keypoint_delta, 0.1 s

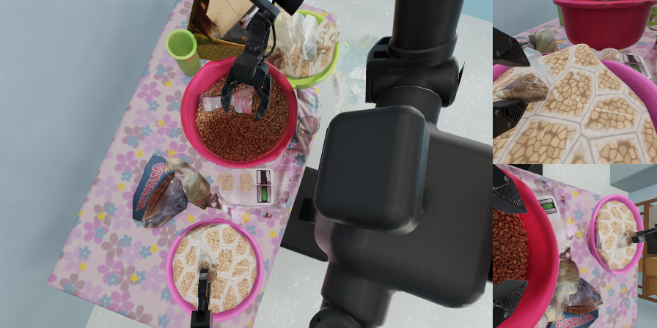R -14 692 247, -20 77 -61, -95 0 31, 81. L -137 871 -243, -5 58 81, 2 81 -58, 40. Camera 1027, 0 99 15, 100 0 0

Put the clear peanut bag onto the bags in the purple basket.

R500500500504500498496500501 L501498488501503496500496502
